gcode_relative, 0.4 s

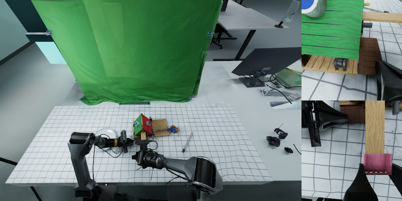R 186 12 93, 34 5 -94, 12 -99 -1, 46. L 296 94 22, 21 -88 -42, -97 -23 0, 0. Camera -58 -43 899, 65 2 -76, 2 -100 -1

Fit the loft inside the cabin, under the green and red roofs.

T1 G91 G1 X32.3 Y5.6 Z0.2 A0.0 B0.0 C0.0 S0.0
